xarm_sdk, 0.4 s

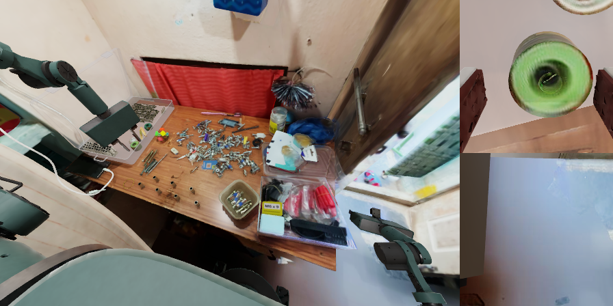R 598 -409 -308, 58 -2 -81, 0 -100 2, 86. L 488 549 36, 0 -1 -100, 97 -26 0, 46. Base. Head 20 55. Camera 257 19 467, 53 27 -80, 32 -94 -10
right.set_servo_cartesian([597.7, -408.7, -308.2, 178.8, -35.8, 0.4])
right.set_gripper_position(850)
left.set_servo_cartesian([487.6, 548.5, 35.8, 179.8, 0.3, 75.2])
left.set_gripper_position(454)
base.move(0.0, 0.0, 0.0)
head.move(20.0, 55.0)

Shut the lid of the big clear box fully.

right.set_servo_cartesian([597.7, -408.6, -308.2, 178.9, -35.8, 0.4])
left.set_servo_cartesian([487.1, 548.8, 74.8, 179.8, 0.3, 75.2])
left.set_gripper_position(442)
